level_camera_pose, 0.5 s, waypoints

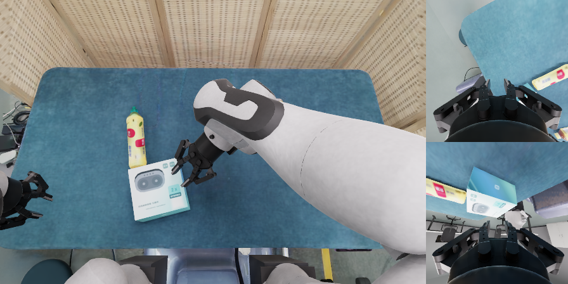R -80 678 154, -63 60 -49, 63 3 -77, 37. L -432 641 68, 6 100 -7, 36 5 93, 35. Camera 856, 1 93 36, 100 -1 0
R480669289437560451563503423037 L392660267506600493536505593035

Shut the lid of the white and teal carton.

R489661292439562450564501423085
